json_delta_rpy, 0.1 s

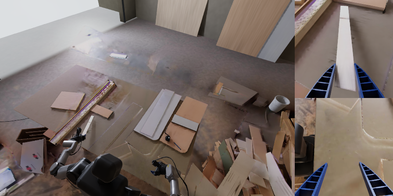R 350 -230 117, 6 64 -77, 100 -9 1, 72. L 322 655 96, 66 31 -68, 40 -91 -2, 40. Camera -96 -379 1641, 61 30 -74, 44 -90 0

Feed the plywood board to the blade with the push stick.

{"left": {"position": {"x": -10.9, "y": -6.9, "z": -16.2}, "rotation": {"roll": 0.8, "pitch": -2.3, "yaw": 3.2}, "grip": 0.00}}
